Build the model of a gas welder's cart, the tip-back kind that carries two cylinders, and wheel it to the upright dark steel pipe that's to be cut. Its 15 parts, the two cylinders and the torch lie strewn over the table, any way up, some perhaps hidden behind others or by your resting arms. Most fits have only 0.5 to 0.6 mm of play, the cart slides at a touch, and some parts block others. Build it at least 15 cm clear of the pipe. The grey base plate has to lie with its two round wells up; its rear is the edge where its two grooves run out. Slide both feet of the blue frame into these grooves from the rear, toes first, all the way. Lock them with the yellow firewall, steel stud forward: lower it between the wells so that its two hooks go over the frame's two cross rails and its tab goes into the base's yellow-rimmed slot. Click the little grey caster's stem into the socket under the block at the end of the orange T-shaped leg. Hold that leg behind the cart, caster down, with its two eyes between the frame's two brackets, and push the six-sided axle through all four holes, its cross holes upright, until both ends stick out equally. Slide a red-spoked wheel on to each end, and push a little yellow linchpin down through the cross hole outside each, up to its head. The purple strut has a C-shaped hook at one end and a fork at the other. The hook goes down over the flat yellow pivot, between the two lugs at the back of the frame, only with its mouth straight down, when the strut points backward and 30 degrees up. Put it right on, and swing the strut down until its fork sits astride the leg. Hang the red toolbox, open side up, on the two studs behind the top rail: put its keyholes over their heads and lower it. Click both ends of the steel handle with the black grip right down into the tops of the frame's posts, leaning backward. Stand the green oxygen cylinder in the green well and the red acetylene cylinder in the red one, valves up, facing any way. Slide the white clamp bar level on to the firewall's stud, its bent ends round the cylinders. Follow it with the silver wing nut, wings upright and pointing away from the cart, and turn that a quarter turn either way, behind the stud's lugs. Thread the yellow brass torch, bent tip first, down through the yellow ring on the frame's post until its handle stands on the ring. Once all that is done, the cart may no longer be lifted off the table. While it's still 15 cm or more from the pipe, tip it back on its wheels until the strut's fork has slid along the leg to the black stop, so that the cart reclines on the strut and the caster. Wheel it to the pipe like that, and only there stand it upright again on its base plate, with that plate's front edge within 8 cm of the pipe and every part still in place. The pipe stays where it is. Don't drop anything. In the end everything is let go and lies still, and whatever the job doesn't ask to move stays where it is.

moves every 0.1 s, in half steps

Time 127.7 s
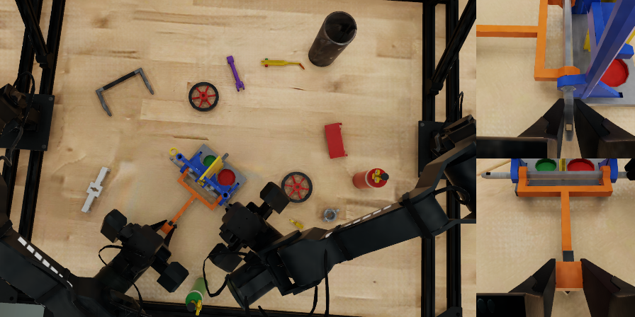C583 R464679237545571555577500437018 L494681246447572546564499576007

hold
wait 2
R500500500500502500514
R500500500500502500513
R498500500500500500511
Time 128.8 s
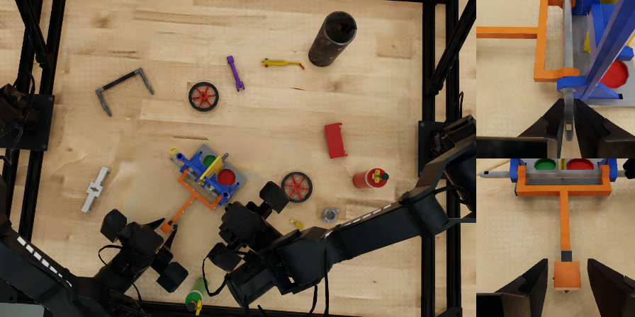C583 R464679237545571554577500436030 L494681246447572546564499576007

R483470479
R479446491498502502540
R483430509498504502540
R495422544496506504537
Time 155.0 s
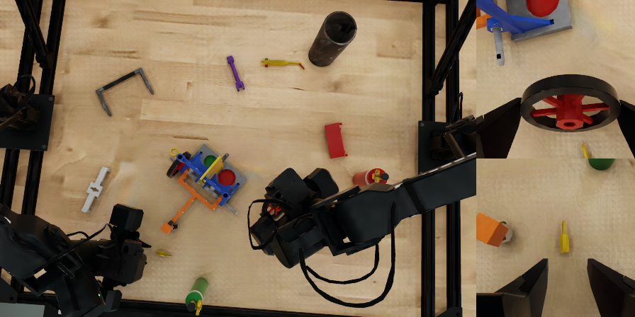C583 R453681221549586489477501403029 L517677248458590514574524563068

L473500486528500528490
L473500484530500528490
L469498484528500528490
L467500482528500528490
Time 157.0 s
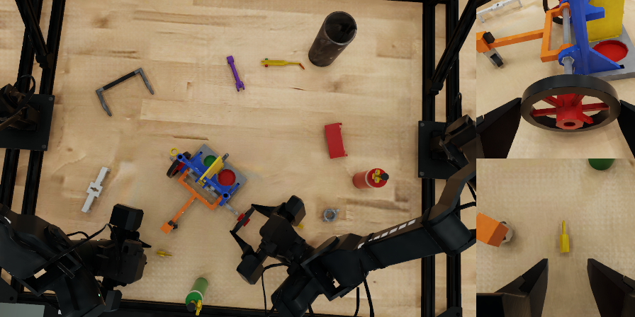C583 R453681221549586489477501403029 L501682240426549546563525574068

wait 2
L498504502
L496504504
L494502504
L492500507
L492502507
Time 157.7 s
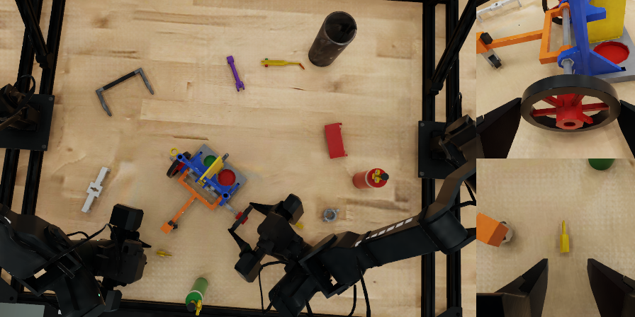C583 R453681221549586489477501403029 L500682241426549546563524574068

L494500504
L492500505
L492498507
L492500507
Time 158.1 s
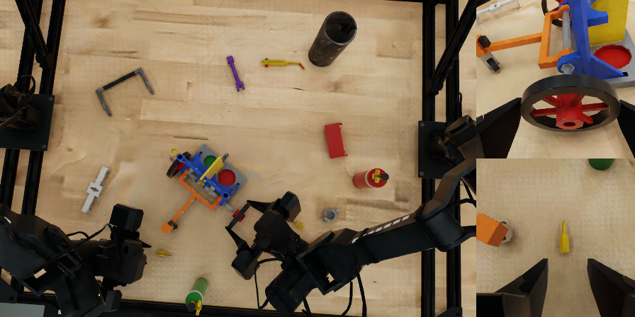C583 R453681221549586489477501403029 L499682243426550546563524574068

L494500504
L494500504
L492500505
L490500505
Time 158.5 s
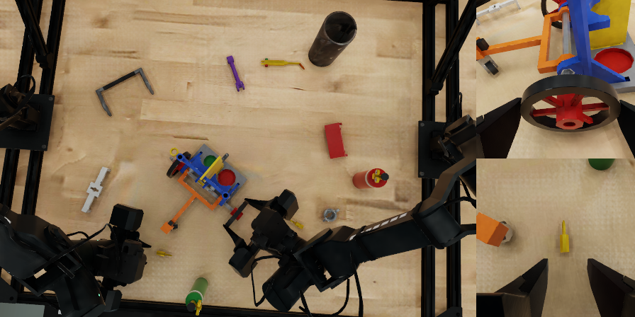C583 R453681221549586489477501403029 L497682244426550546563524574068

L492500505
L492498507
L492498507
L492500507
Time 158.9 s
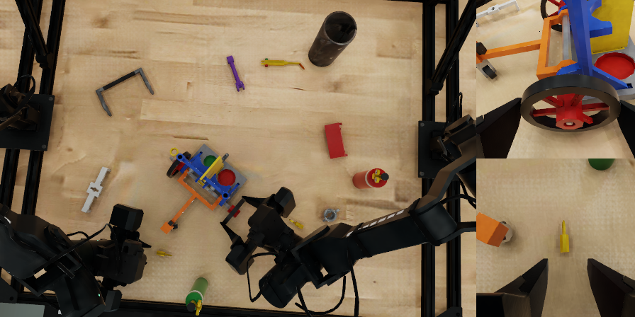C583 R453681221549586489477501403029 L496682245426550546563524574068

L494500502
L494500504
L492500505
L492500505
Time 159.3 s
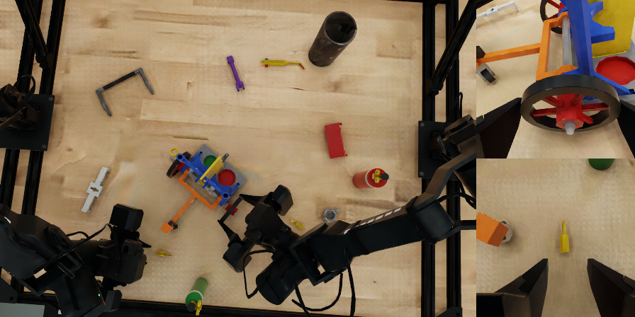C583 R453681221549586489477501403029 L495682246426550546563524574068

L494500504
L494500506
L492498505
L490500507
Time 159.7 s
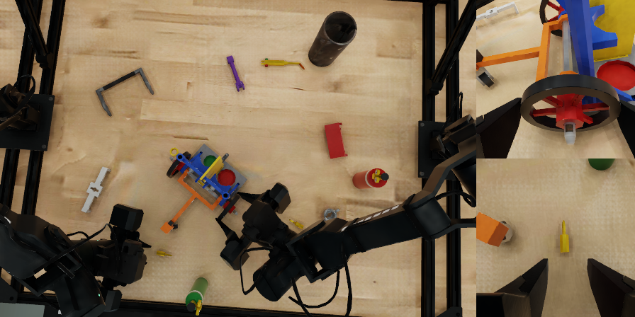C583 R453681221549586489477501403029 L493682247426550546563524574068

L494502504
hold
hold
hold
hold
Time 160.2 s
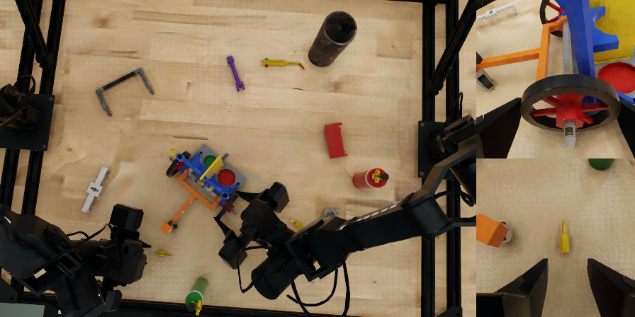C583 R453681221549586489477501403029 L493682247426550546563525574068

R508512499 L500498500500500502514
R514524499500498498500 L500500502500500500513
R516528499 L500502500500500500511
R512522497
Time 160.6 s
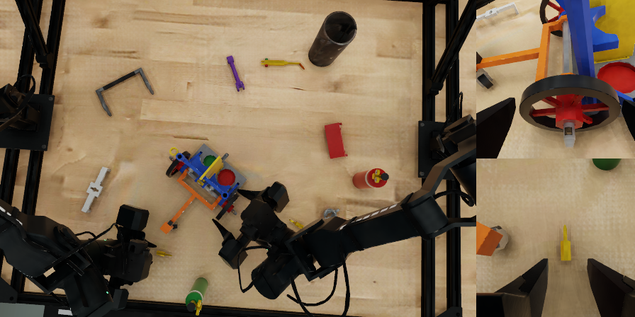C583 R455685221550586489478500402029 L493682247426549546563525574079

R508514499
R508512499500498500500
R506510498
R506510500
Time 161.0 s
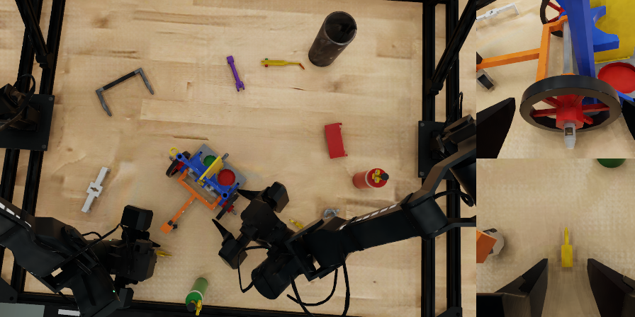C583 R456687221550586490479501402029 L493682247426549546562525574079

R506510500
R506510500500500498500
R506510500
R504508500
